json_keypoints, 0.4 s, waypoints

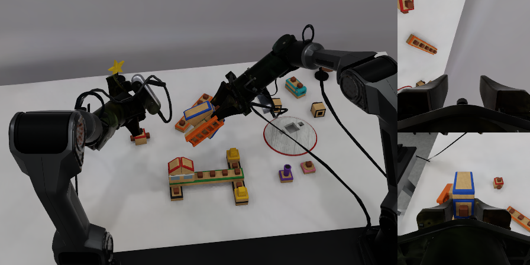R 358 16 200, -14 77 -62, 99 10 -9, 31. L 384 199 244, 84 -38 -40, 52 33 79, 43. Camera -489 151 1047, 68 -7 -73, -11 -99 0
{"right": {"points": [374.5, -76.3, 273.9, 332.8, 13.9, 201.9, 383.5, 19.1, 197.3]}, "left": {"points": [284.0, 245.0, 291.3, 400.8, 209.6, 268.8, 367.8, 188.9, 218.9]}}

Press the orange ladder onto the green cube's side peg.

{"right": {"points": [352.1, -65.7, 268.8, 319.0, 5.4, 177.4, 337.6, 12.7, 178.5]}, "left": {"points": [304.1, 282.8, 296.8, 422.3, 271.8, 260.4, 387.9, 248.3, 211.9]}}
